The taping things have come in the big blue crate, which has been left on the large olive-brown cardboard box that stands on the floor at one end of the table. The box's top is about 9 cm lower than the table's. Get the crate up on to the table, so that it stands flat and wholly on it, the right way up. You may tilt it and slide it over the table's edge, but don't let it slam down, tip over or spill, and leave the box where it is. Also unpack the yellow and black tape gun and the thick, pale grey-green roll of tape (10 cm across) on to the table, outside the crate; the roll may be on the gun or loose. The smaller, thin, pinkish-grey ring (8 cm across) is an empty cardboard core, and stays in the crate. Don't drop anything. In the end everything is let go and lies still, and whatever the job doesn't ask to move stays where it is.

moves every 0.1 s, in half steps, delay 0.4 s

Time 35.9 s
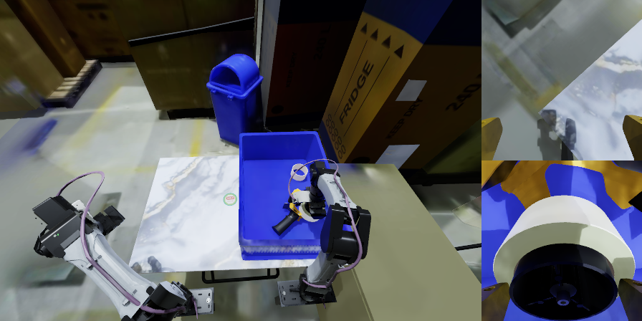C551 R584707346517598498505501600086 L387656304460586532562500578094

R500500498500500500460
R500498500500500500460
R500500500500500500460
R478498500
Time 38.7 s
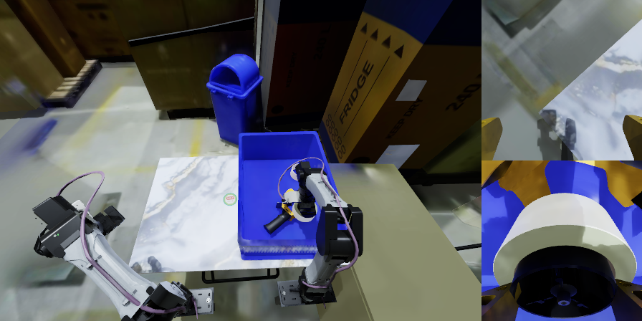C551 R574706345523597496508502600068 L387656304460586532562500578094

R492496501501498508490
R492498501501500508490
R492496501501502506490
R492498501501502506490
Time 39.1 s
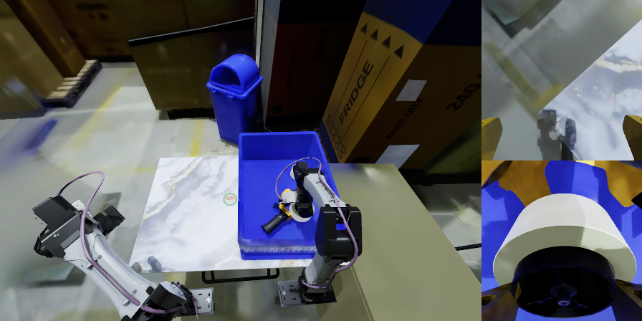C551 R572706345522598497506502600068 L387656304460586532562500578094

R492498501
R492498501
R492498501
R494498501
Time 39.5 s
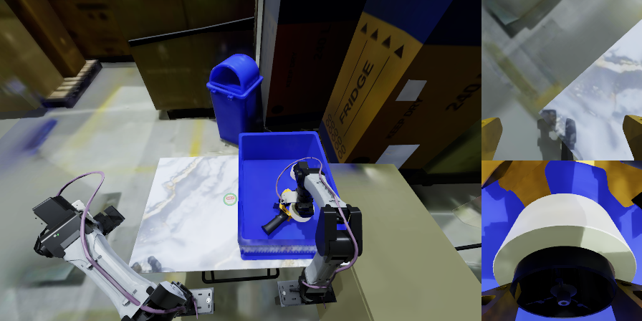C551 R572706345521598497505502600068 L387656304460586532562500578094

hold
hold
R504498502
R506498503
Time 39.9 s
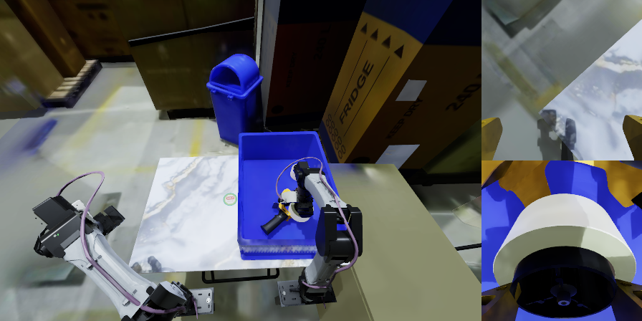C551 R571706345517598497505502600068 L387656304460586532562500578094

R506498503
R506498503
R506498503
R508498501
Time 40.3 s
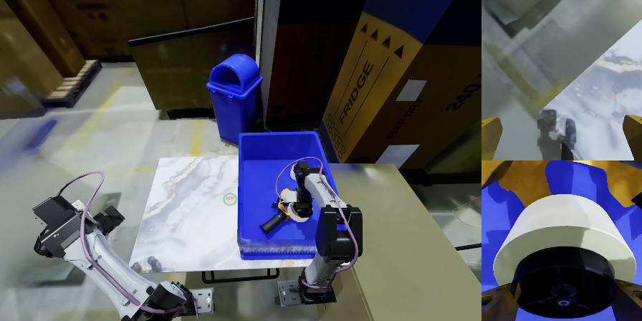C551 R570706345516599497505502600068 L387656304460586532562500578094

R512498501501500494490
R512498501501500494490
R512498501501500494490
R512498501501500494522
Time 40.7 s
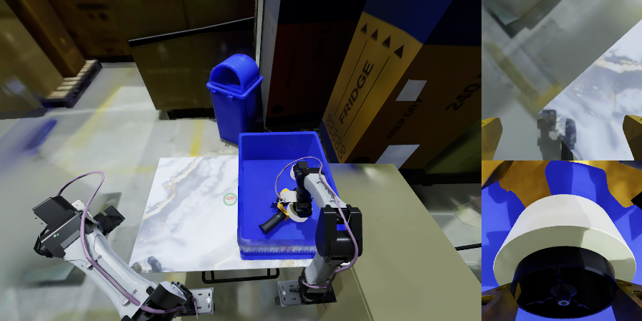C551 R570706345515599497505502600069 L387656304460586532562500578094

R512498501501500494522
R512498501501500494520
R514500499501500492500
R512500499501500492500
R512500499501500494500
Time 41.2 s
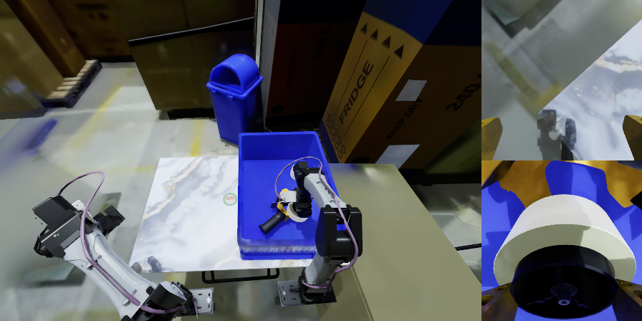C551 R569706346515599498505502600089 L387656304460586532562500578094

R510500499
R508502497
R504502496
R502502496
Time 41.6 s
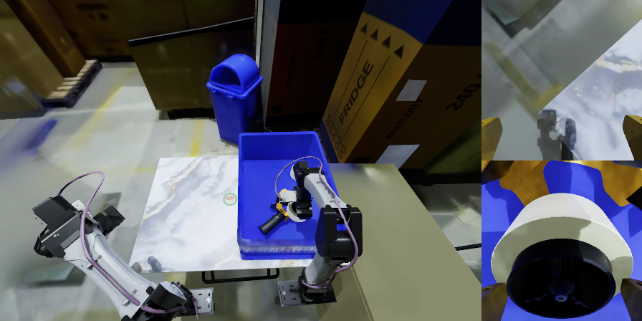C551 R570706346516599498505501600089 L387656304460586532562500578094

R500504496
R500504496
R500504496
hold
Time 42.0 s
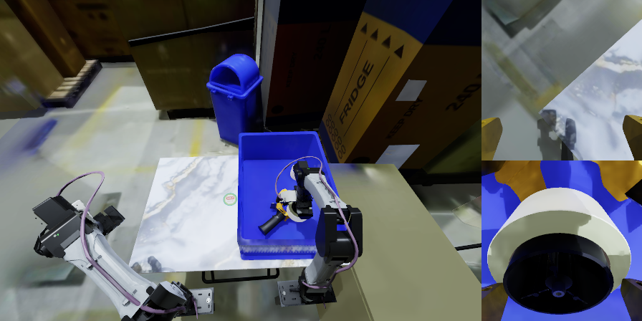C551 R570706346517598499505500600089 L387656304460586532562500578094

hold
hold
hold
R496502500499512510500
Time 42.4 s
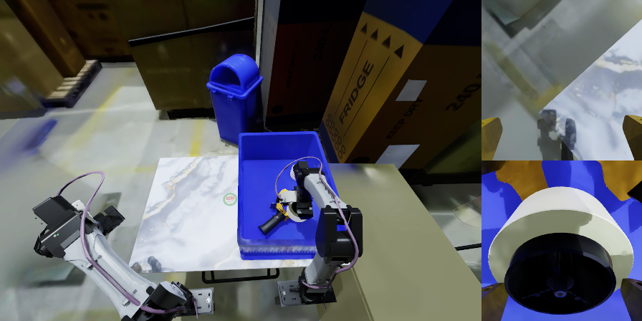C551 R570706346517598498505501600089 L387656304460586532562500578094

R492502497500524520500
R488502497503536528500
R484502497505542535500
R482500498506574527500
R482500498506606519500
R484498501505632513500
R486498501503646508500
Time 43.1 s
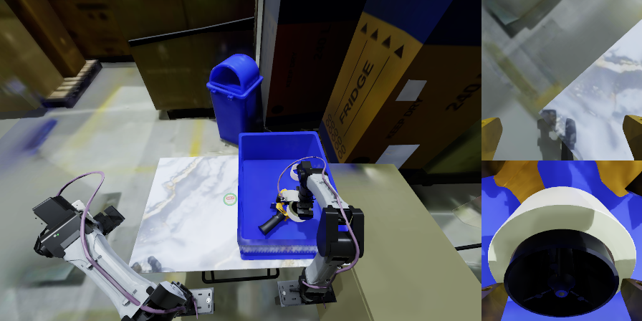C551 R571707345509600498517501599089 L387656304460586532562500578094

R488500501503654506500
R490500501503658506500
R492504503501618506500
R494508503501576506500
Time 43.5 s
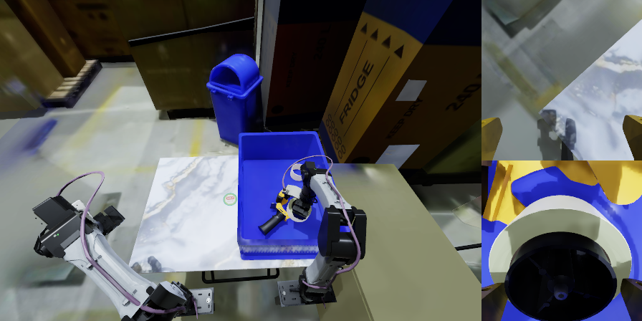C551 R570706345503600498564500577089 L387656304460586532562500578094

R493508505502540504500
R493506505502522504500
R495506506502514504500
R495506506502510504500
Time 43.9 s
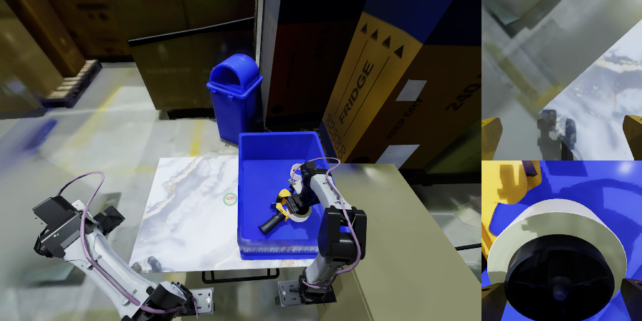C551 R569706345502600498596499528089 L387656304460586532562500578094

R495506506502508502500
R495506506
R497506506
R500506504
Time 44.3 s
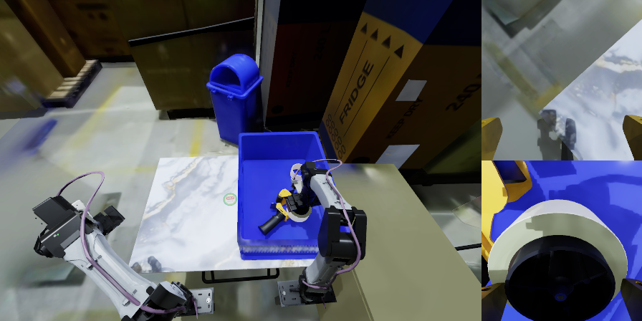C551 R569706345501600498598499521089 L387656304460586532562500578094

R500504502
R500504502
R500504502
R502504502
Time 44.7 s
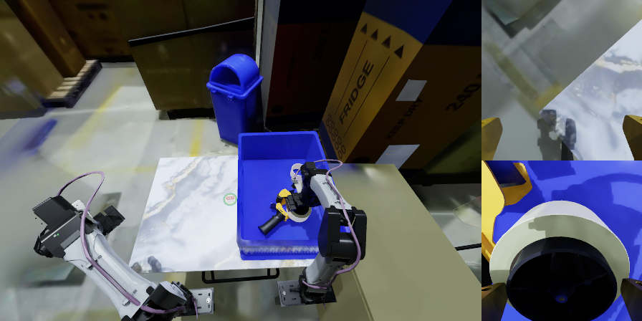C551 R568707345500600498598500518089 L387656304460586532562500578094

R502504502
R502504502
R500504502
R500504502
R502504502
R502504502500500500460
R502504502500500500460
R500504498498498500460
R500498496498500500460
R501498494496500500460
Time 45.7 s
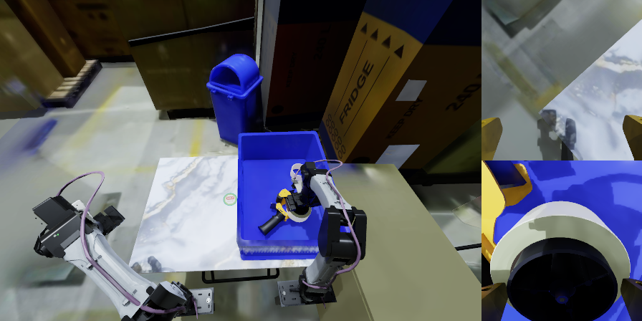C551 R568707346500600499598500518071 L387656304460586532562500578094

R500498496498498500460
R500474496
R500450496
R500426496
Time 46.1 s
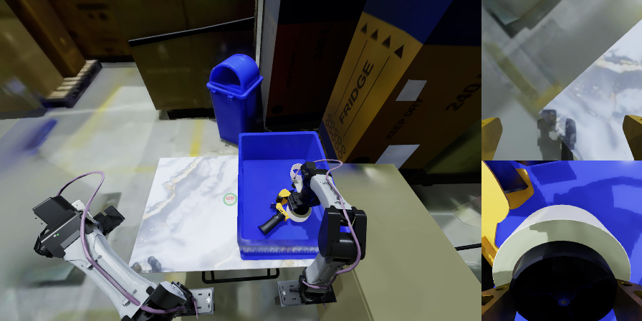C551 R568707346500600499598501518070 L387656304460586532562500578094

R500404498
R497412494
R495434487
R496454480
R496458478
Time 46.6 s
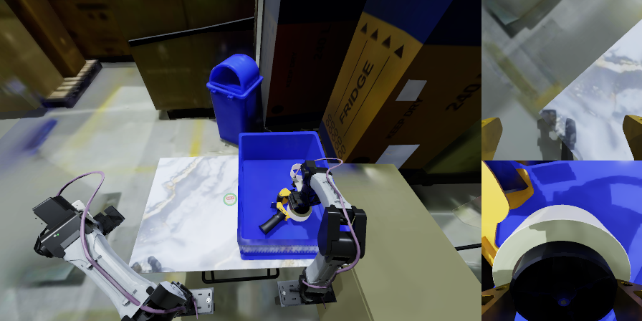C551 R569703347501600499598499518070 L387656304460586532562500578094

R496458484
R495458487
R495460491
R497466492
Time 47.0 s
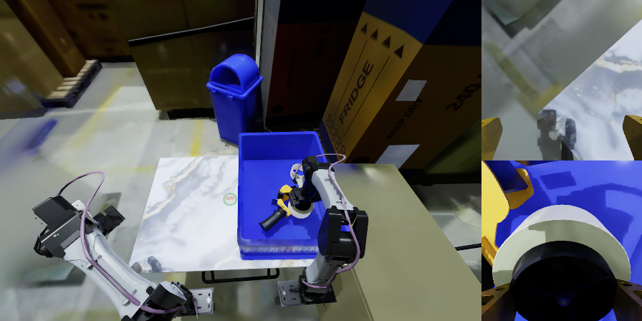C551 R569700347501600498598499518070 L387656304460586532562500578094

R497476492
R497484492
R496494498
hold
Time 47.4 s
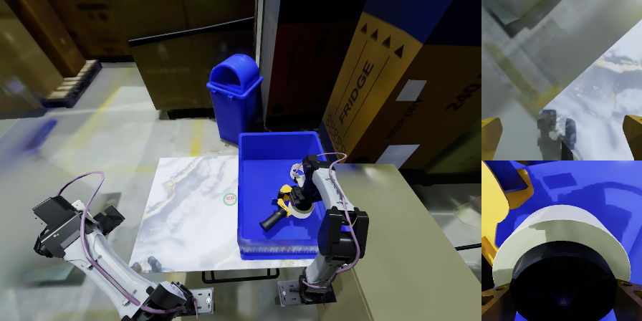C551 R569697347501600497598500518070 L387656304460586532562500578094

R497502506
R497502506
R497502506
R499502506
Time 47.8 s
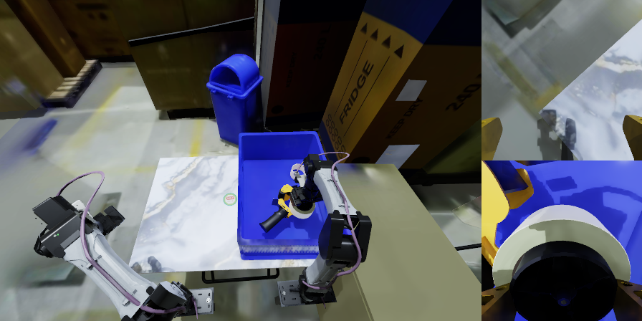C551 R569694345501600498598500518070 L387656304460586532562500578094

R499502506
R500502504
R500502504
hold
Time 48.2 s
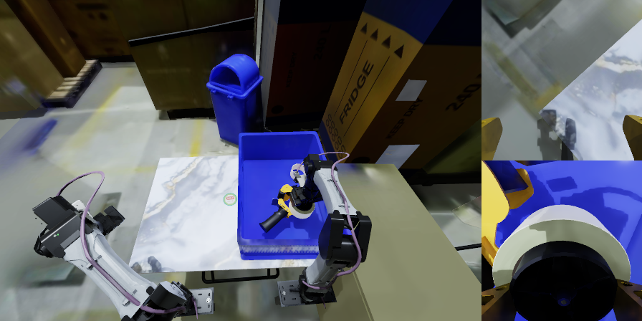C551 R568694345500600498598500518070 L387656304460586532562500578094

hold
hold
hold
R502476502504516500490
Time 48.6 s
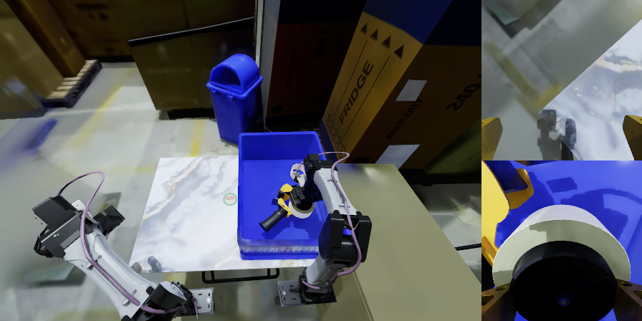C551 R568694346500600499598500518070 L387656304460586532562500578094

R504452504510532503490
R504428504514544505490
R502416500518552506490
R503410494518556506490
R503410490518558506490
R499412492517560508490
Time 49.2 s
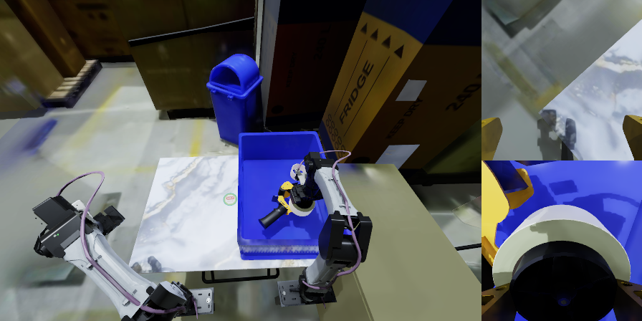C551 R568691347500600502599500512070 L387656304460586532562500578094

R499414494517560510490
R486414495517560512490
R476412496519560514490
R453412490520558518490
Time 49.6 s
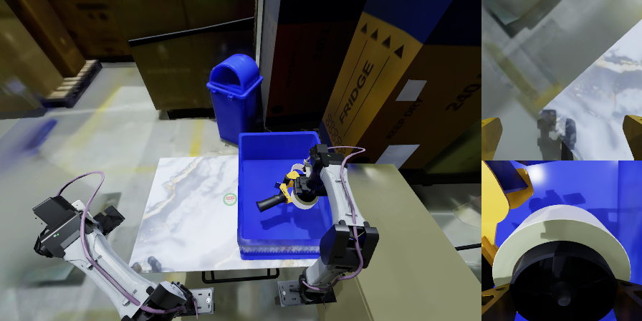C551 R569678348499599511599502488070 L387656304460586532562500578094

R429414485522556522490
R415426482520546526490
R413438482518540526490
R417448486516536526490
